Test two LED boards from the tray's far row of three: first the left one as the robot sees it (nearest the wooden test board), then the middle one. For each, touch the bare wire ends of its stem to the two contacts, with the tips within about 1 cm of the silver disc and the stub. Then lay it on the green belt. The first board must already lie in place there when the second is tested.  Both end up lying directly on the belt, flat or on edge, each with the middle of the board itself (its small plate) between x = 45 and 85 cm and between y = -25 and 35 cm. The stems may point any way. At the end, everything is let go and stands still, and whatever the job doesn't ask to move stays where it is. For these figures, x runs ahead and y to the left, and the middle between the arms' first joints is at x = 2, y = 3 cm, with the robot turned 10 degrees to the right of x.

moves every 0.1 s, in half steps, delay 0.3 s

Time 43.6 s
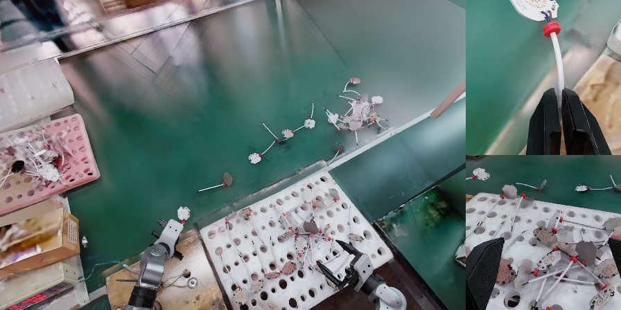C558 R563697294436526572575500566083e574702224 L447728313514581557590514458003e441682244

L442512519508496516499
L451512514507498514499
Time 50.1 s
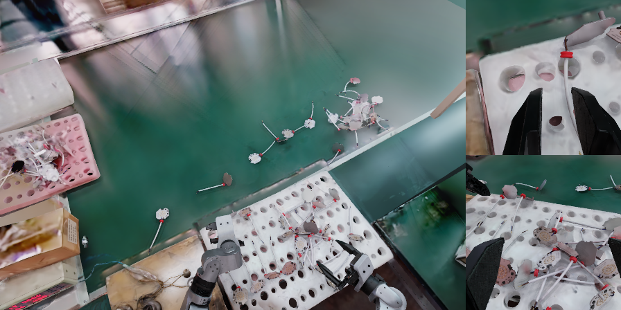C558 R563697294436526572575500566083e574702225 L489722315488580559598499521022e471699254

L516500502
L513500501
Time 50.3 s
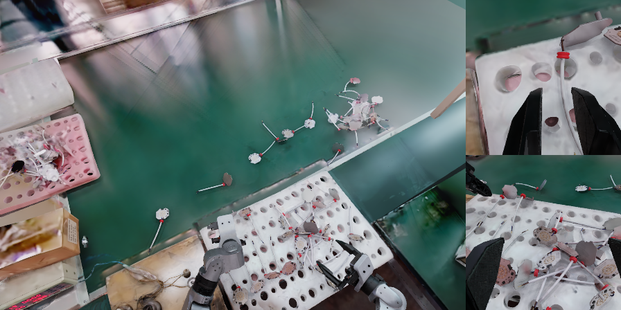C558 R563697294436526572575500566083e574702225 L490722315488580559597499522022e472699255

L506500500
L506500500
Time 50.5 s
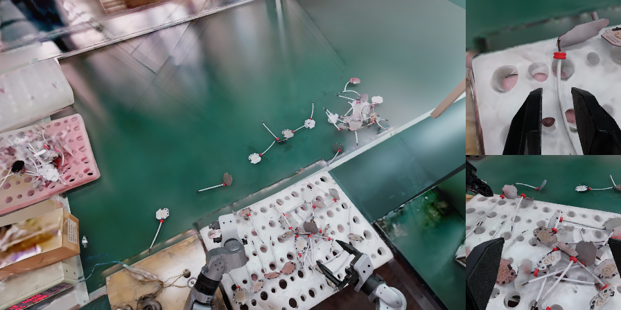C558 R563697294436526572575500566083e574702225 L492723315486580558597499524022e473698255

L509500499
L509498499
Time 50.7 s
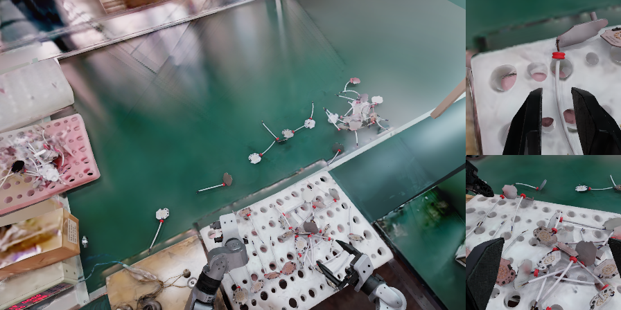C558 R563697294436526572575500566083e574702225 L492723315486580558597500524022e473698256

L506498500
L504500500
hold
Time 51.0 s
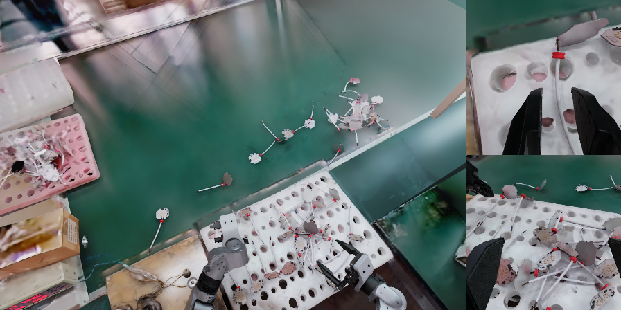C558 R563697294436526572575500566083e574702225 L492723315485580558597500524022e473698256

hold
hold
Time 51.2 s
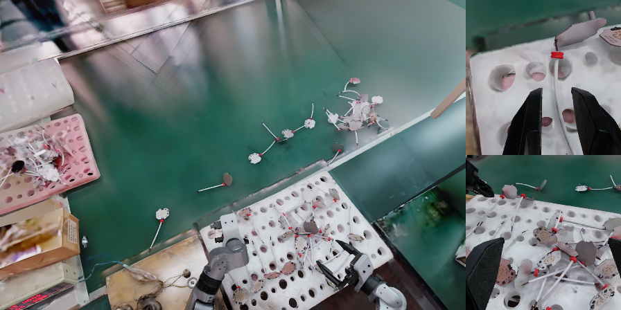C558 R563697294436526572575500566083e574702225 L492723315485580558597500524022e474698256

hold
L500522511
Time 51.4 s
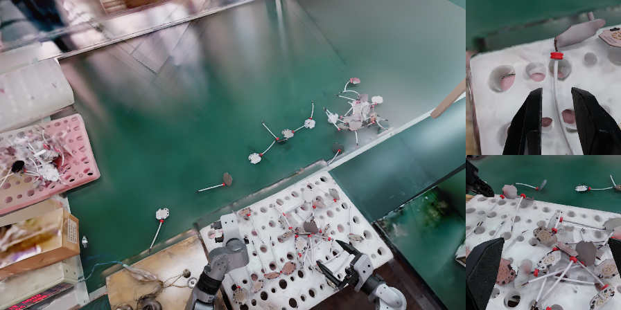C558 R563697294436526572575500566083e574702225 L492722316485580559597500524022e474698256

L497544523
L493554527
L488546530501500503500
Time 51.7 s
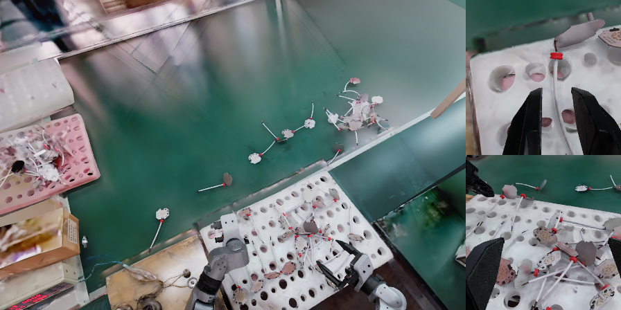C558 R563697294436526572575500566083e574702225 L492723316486580559597500524022e474698256

L489530521
L491518516
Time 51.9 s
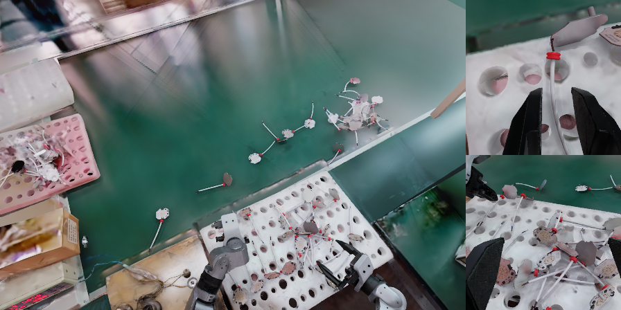C558 R563697294436526572575500566083e574702225 L493727317487580558597499524022e474698256

L494508510
L495504507
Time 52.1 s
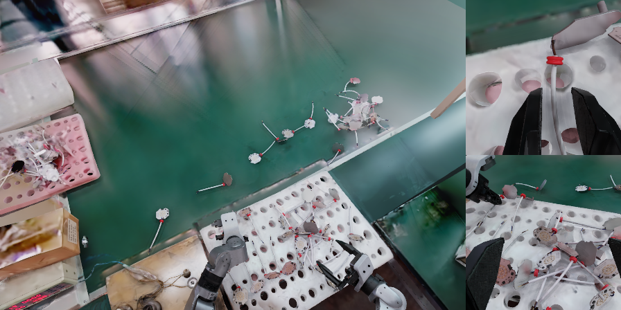C558 R563697294436526572575500566083e574702225 L492731320487580558597499523022e474697256

L496504500500500500478
L496504498498500499478
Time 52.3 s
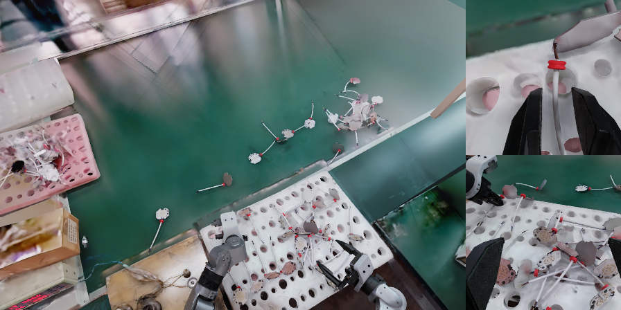C558 R563697294436526572575500566083e574702225 L492732321486580559597499523022e474697257

L498504499498500499490
L499504497
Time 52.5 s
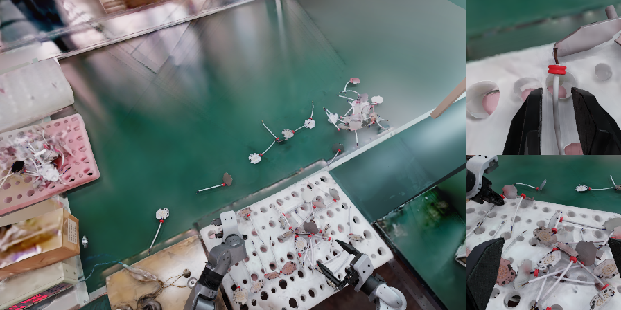C558 R563697294436526572575500566083e574702225 L492732321486579559597499524016e474697257

hold
hold
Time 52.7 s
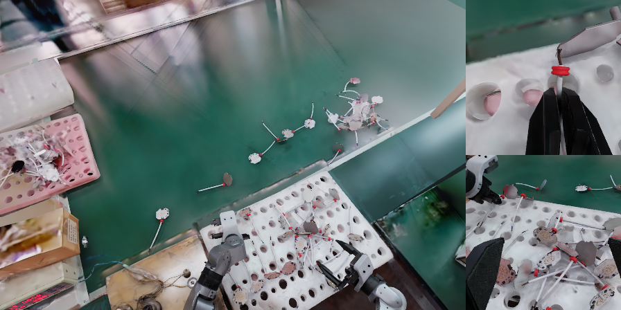C558 R563697294436526572575500566083e574702225 L491732322486579560597499524003e474697257

L498490499
L498478499
L501458498
L501438503
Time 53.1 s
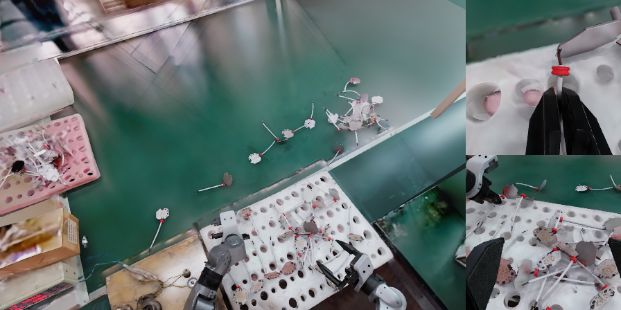C558 R563697294436526572575500566083e574702225 L491732322486579559597499524003e474697257

L502448505
L500470504
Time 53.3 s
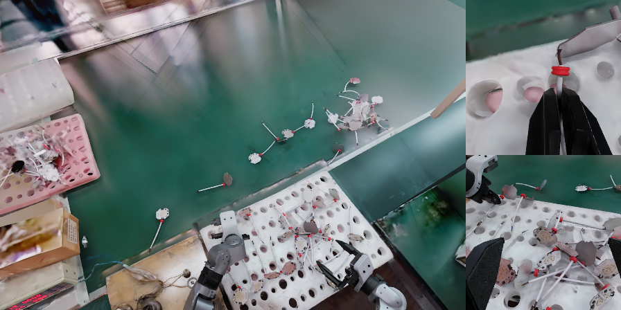C558 R563697294436526572575500566083e574702225 L491731321486580558597500523003e474696257

L500488504
L500488504
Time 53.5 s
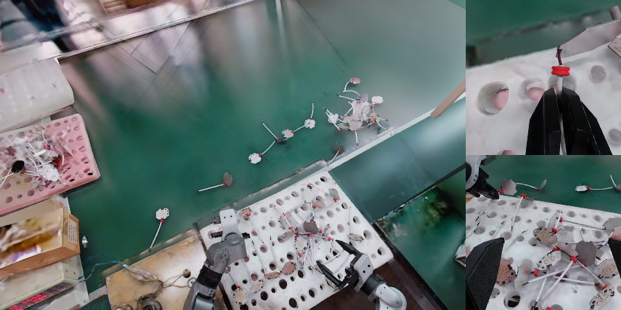C558 R563697294436526572575500566083e574702225 L491727321486580558597500523003e474695258

L500488504
L500488504
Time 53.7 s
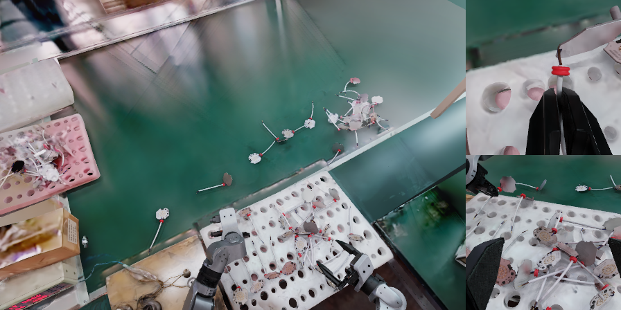C558 R563697294436526572575500566083e574702225 L491725321486580558597500523003e474695258

L500492504
L501494503
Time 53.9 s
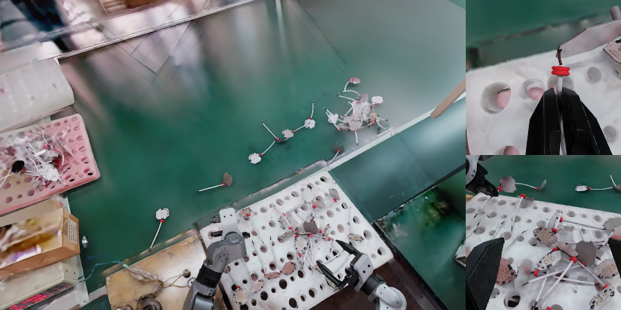C558 R563697294436526572575500566083e574702225 L491725321486580558597500523003e473695258

hold
hold
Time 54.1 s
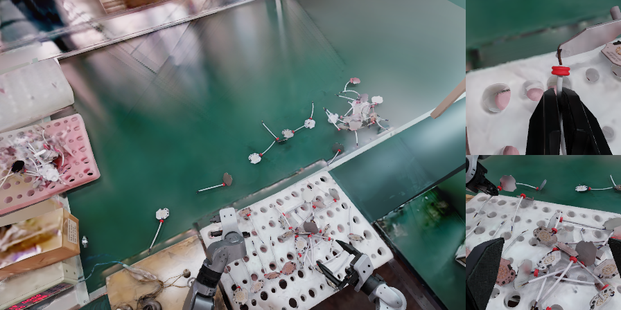C558 R563697294436526572575500566083e574702225 L491725321487580558597499523003e473695258

hold
hold
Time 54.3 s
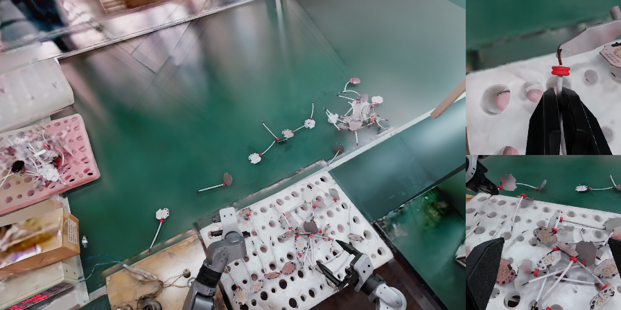C558 R563697294436526572575500566083e574702225 L491724321487580559597499523003e473694258

hold
L499500497503516499498
L497500492507532499498
L499502487510544498498
L506506481508548497498
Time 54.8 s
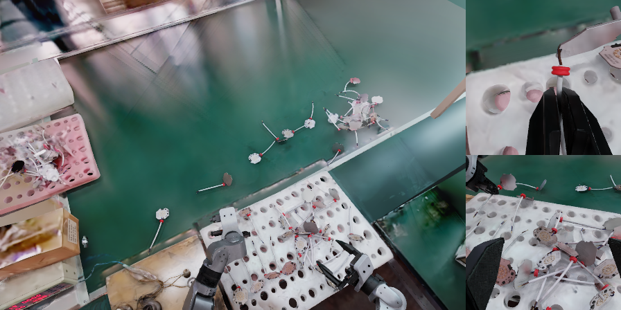C558 R563697294436526572575500566083e574702224 L491724321487579559597499523003e473694258

L507504479508548497498
L505504478508548497498
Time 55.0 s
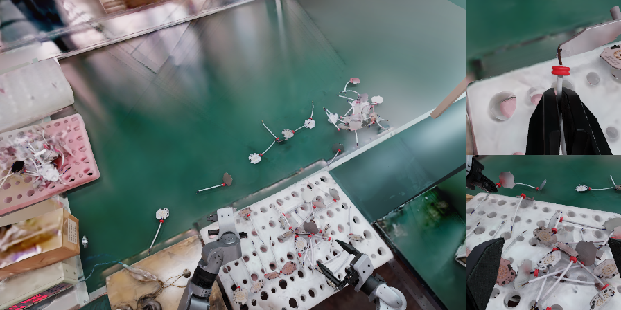C558 R563697294436526572575500566083e574702224 L490723321493578563599498514003e469695257

L502504475508546497498
L498504473508546497498
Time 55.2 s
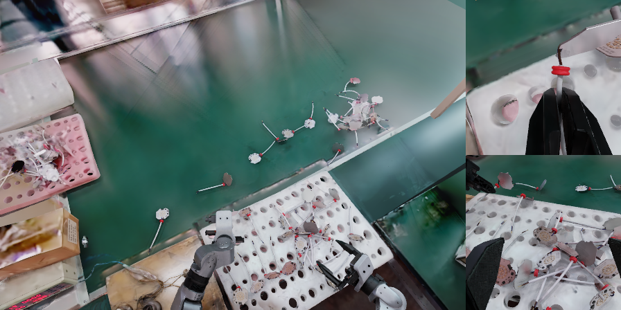C558 R563697294436526572575500566083e574702224 L490723320503576565600496500003e465695256

L494504467508546497498
L491502464508546497498
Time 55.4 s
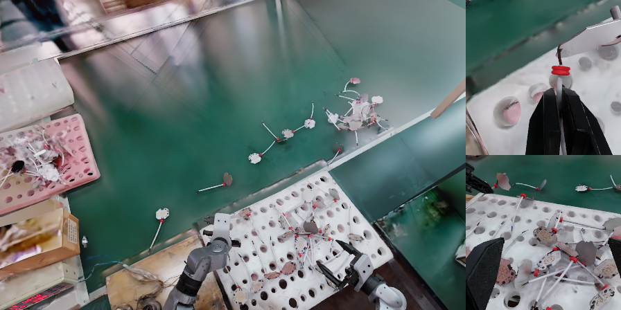C558 R563697294436526572575500566083e574702224 L490723319513574567599495486003e460694254

L486500460509544495498
L485498457509544495498
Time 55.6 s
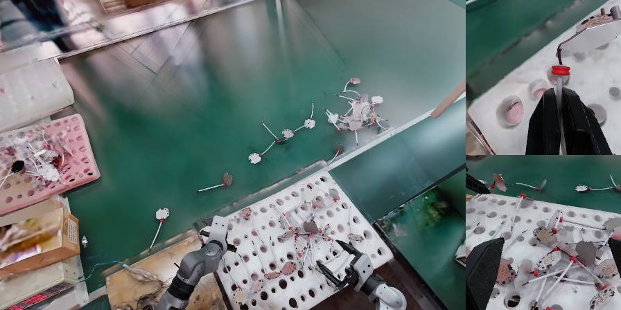C558 R563697294436526572575500566083e574702224 L489723316523572566596495472003e455693251

L483496458510544496498
L486496460511546494498
